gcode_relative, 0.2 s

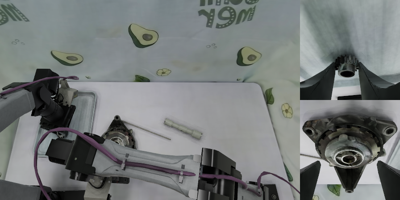R 143 110 89, 1 -2 -100, 9 100 -2, 87. L 233 310 21, -2 0 -100, -27 -96 1, 35. Camera 52 -5 728, 38 -1 -92, -3 -100 0

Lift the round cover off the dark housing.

T2 G91 G1 X0.0 Y0.0 Z0.0 A0.0 B0.0 C0.0 S21.8
